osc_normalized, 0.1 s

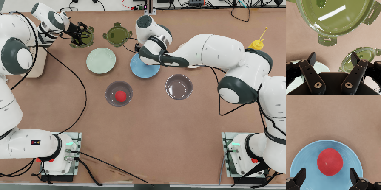R 553 18 89, 13 -4 -99, -26 -97 1, 88. L 696 421 70, 11 -47 -88, 89 -34 29, 78. Camera -31 20 1041, 32 3 -95, 0 -100 -3

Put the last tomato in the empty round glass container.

[0.010, -0.005, -0.072, 0.000, 0.000, 0.000, -0.99, 0.001, -0.005, -0.013, 0.074, 0.004, -0.042, -0.75]
